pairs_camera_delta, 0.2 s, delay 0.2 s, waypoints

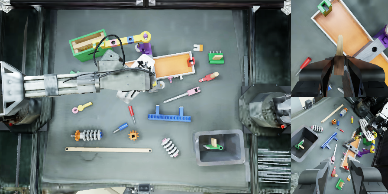R 298 33 374, -70 7 71, -50 -76 -42, 32. L -40 -58 617, -18 -10 98, 54 -84 1, 17. Camera 717, 0 -7 -100

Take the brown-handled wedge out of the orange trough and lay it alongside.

R: position x=-10 y=+0 z=+4 rotation rx=+0.9 ry=+1.8 rz=+0.1 grip=-1 | L: position x=-23 y=+36 z=-18 rotation rx=-0.6 ry=+0.6 rz=+7.5 grip=-17
